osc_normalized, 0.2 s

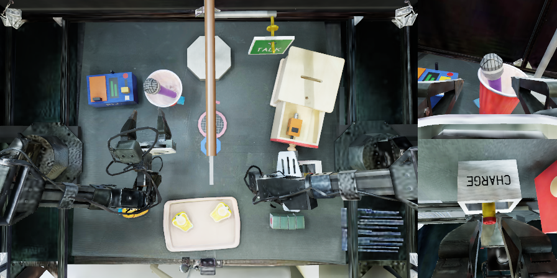R -54 -273 78, 5 -64 -76, 100 7 1, 14. L 114 155 139, 98 1 -19, 5 -98 19, 59. Camera 19 -3 861, 4 0 -100, 0 -100 0

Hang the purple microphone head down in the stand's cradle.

[0.000, 0.000, 0.000, 0.000, 0.000, 0.000, 0.75, 0.032, -0.054, -0.027, -0.081, -0.089, 0.163, -1.00]
